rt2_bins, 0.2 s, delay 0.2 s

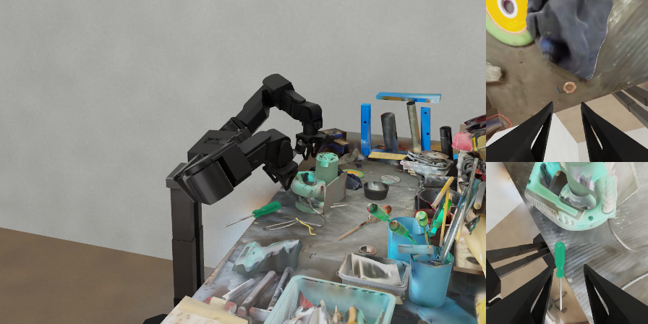R 373 -165 115, 4 38 -93, 79 -58 -20, 47. L 410 260 62, 1 -1 -100, -53 -85 0, 44. Base. Camera 638 -1829 800, -21 91 -34, 97 23 0

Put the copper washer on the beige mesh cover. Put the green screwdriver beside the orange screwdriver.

0 119 129 124 127 127 127 131 128 128 128 128 128 128 144 128 128 128
